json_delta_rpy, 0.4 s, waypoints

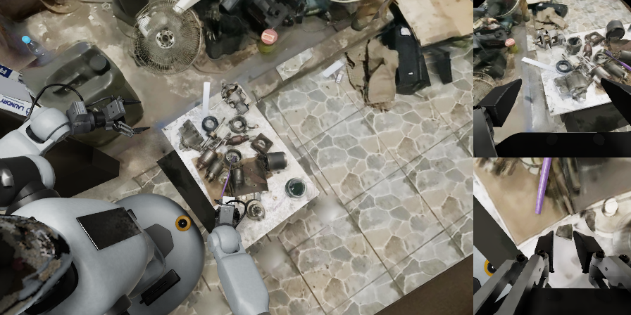R 343 -81 17, 29 31 -90, 72 -69 0, 27. L 298 325 257, 79 -23 -57, -29 -96 -1, 98. Camera 306 -146 1288, 14 15 -98, 79 -62 2

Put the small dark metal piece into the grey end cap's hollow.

{"right": {"position": {"x": 1.6, "y": -1.2, "z": -4.0}, "rotation": {"roll": -0.1, "pitch": 0.1, "yaw": 0.0}, "grip": 0.10}}
